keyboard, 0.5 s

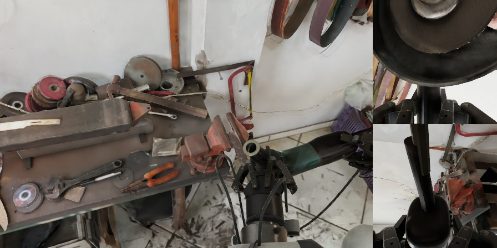R 414 689 432, -87 15 46, 17 99 1, 70. L 175 614 361, 8 0 100, -89 44 8, 33. Camera 926, 0 81 59, 100 0 0

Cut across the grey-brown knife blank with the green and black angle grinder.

R> d1 r1 x39 L> x33
